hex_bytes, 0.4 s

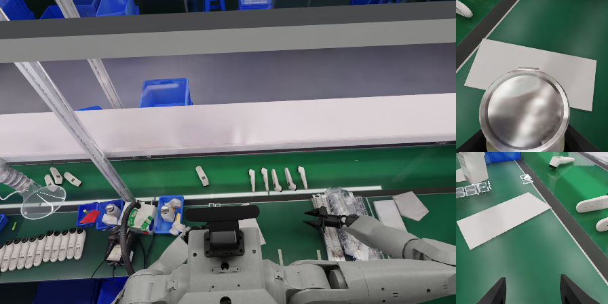R 355 1237 460, -88 37 29, 31 -1 95, 41. L -35 1249 419, 65 65 39, 52 -1 -85, 52. Camera 1400, -2 82 57, 100 2 0

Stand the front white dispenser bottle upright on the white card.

80080080080080080088C922A21B596897FB94C989
